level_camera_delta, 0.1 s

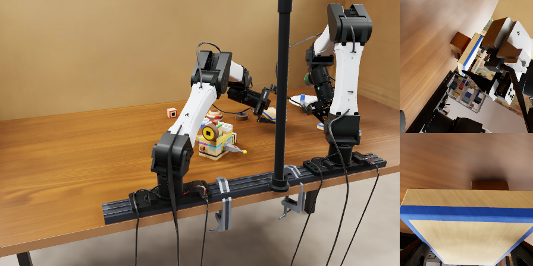R 455 456 1114, 29 88 -39, 78 2 62, 63. L 288 430 1175, 91 29 -28, 38 -86 34, 95. Camera 517, 0 40 92, 100 1 0

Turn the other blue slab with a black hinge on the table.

R498506500500500500460 L500497501501500500501
